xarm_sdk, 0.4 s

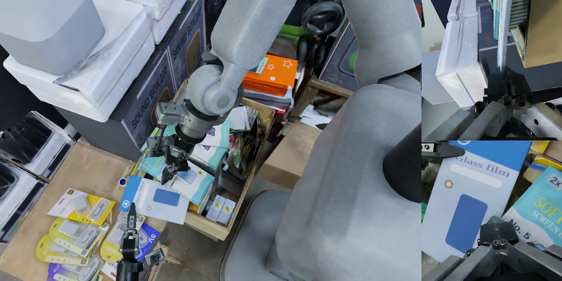R 376 88 284, 20 54 -82, 73 -64 -25, 0. L 409 174 291, 51 -86 -2, 17 13 -98, 3. Camera 173 213 955, 20 -39 -90, -89 -46 0
right.set_servo_cartesian([375.8, 88.2, 284.2, -163.3, -31.4, 40.1])
right.set_gripper_position(0)
left.set_servo_cartesian([408.8, 174.1, 290.5, -91.3, 12.1, -149.5])
left.set_gripper_position(27)

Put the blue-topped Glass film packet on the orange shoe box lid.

right.set_servo_cartesian([375.1, 88.1, 283.8, -163.3, -31.3, 40.1])
left.set_servo_cartesian([405.3, 203.6, 295.0, -91.1, 11.9, -149.5])
left.set_gripper_position(0)
